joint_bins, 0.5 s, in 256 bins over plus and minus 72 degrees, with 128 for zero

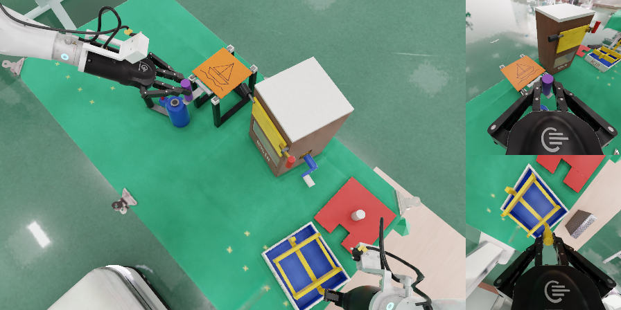R joints 107 -56 -86 46 -91 -85 69, 430 -303 133, -3 8 -100, 54 -84 -8, 22. L joints -71 29 74 -41 13 60 21, 520 286 218, 61 -61 -50, -71 -70 0, 24. Camera 307 -105 895, 24 25 -94, 72 -69 0

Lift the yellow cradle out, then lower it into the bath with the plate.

132 128 118 129 136 131 129 0 126 125 129 123 129 126 125 0
